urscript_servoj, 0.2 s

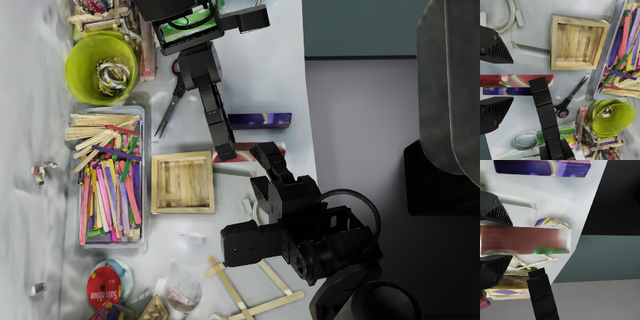R joints -44 -26 97 -50 78 -46 -31, 227 -23 101, -28 78 -56, -2 57 82, 39. L joints 6 51 -64 -116 85 1 28, 173 16 143, 28 -55 -79, 3 -82 58, 45. Camera 205 163 946, 0 -19 -98, -100 0 0
servoj([-0.7596, -0.4563, 1.6860, -0.8760, 1.3699, -0.8078, -0.5476]) # right
rq_move(163) # right
servoj([0.1134, 0.8871, -1.1150, -2.0259, 1.4792, 0.0195, 0.4959]) # left
rq_move(148) # left

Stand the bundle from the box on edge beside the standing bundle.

rq_move(255) # right
servoj([0.1043, 0.8247, -1.1245, -1.9551, 1.4580, 0.0254, 0.4832]) # left
rq_move(145) # left
